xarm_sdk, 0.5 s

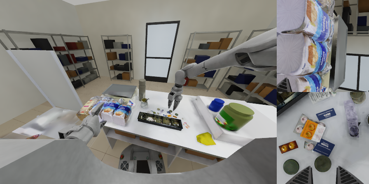R 306 -288 37, 0 0 -100, 78 63 0, 36. L 121 251 187, 93 -1 -36, 36 1 93, 119. Base. Camera -227 25 568, 84 0 -54, 0 -100 -1
right.set_servo_cartesian([305.7, -287.6, 36.7, -179.9, 0.0, 129.1])
right.set_gripper_position(258)
left.set_servo_cartesian([121.5, 250.9, 187.0, 111.0, 1.0, 89.5])
left.set_gripper_position(845)
base.move(0.0, 0.0, 0.0)

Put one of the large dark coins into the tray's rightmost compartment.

right.set_servo_cartesian([305.5, -286.1, 32.6, -180.0, 0.0, 128.9])
right.set_gripper_position(271)
left.set_gripper_position(844)
base.move(-0.2, -0.3, 0.0)
